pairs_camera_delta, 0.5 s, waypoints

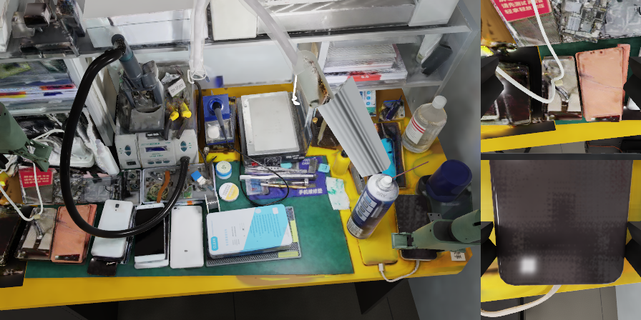R 403 197 953, 0 34 94, 100 5 -2, 75. L -457 14 889, 0 51 86, 100 6 -4, 75. Camera 941, 0 -52 -85

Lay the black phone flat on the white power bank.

R: position x=+0 y=+1 z=+0 rotation rx=-0.8 ry=+13.2 rz=-7.6 grip=-1 | L: rotation rx=+0.0 ry=+0.0 rz=+0.0
